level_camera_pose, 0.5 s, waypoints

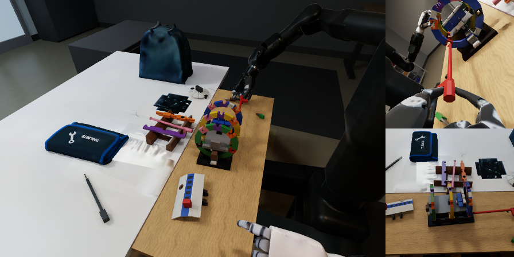R 202 501 808, -7 18 -98, -65 74 18, 14, tips 9 94 175, 10 130 186, -6 89 119, -24 94 123, -44 99 121. L 99 423 221, -61 49 62, -71 -69 -15, 24, tips -13 103 175, -12 150 179, 3 103 116, 23 104 115, 41 111 118. Camera 570, 0 63 77, 100 0 0
R551625452493518402435574518014t500500500i500500500m500500500r500500500l500500500 L525606305439549562429431485024t500500500i500500500m500500500r500500500l500500500

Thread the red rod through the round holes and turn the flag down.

R550625450493518402435574518000 L525606305439549562429431486028
